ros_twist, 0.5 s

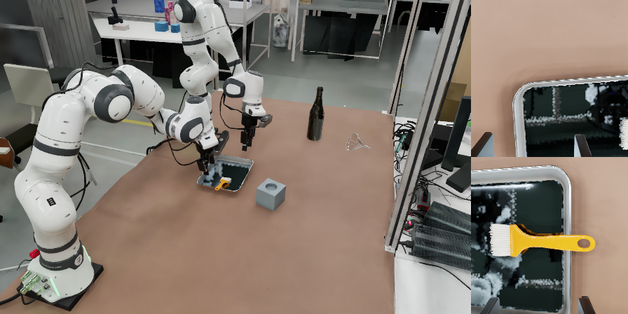R 224 98 117, 3 19 -98, 3 -98 -19, 66. L 319 332 105, -1 -19 -98, -3 -98 19, 65. Camera 773 -1108 1018, -28 79 -54, 94 34 0

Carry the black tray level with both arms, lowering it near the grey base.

right_twist: {linear: {x: 0.001, y: 0.000, z: 0.018}, angular: {x: 0.00, y: -0.01, z: 0.00}}
right_gripper: {position: 0.087}
left_twist: {linear: {x: 0.000, y: 0.000, z: 0.018}, angular: {x: 0.00, y: 0.00, z: 0.00}}
left_gripper: {position: 0.087}
